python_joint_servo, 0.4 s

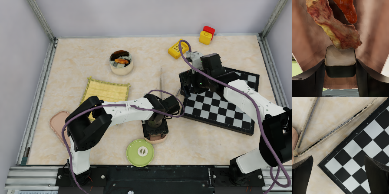R joints 21 86 60 -23 -9 -2, 344 -145 126, 54 39 -75, 47 -88 -11, 86. L joints -59 110 73 -49 -7 -67, 170 9 23, 13 2 -99, 15 -99 0, 50. Camera -160 15 960, 48 3 -88, 1 -100 -4
right.servo_j([0.370, 1.496, 1.045, -0.404, -0.155, -0.031])
right.gripper.move(0.086)
left.servo_j([-1.023, 1.921, 1.268, -0.861, -0.125, -1.171])
left.gripper.move(0.050)

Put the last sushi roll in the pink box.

left.servo_j([-1.038, 1.851, 1.403, -1.073, -0.135, -1.167])
left.gripper.move(0.049)
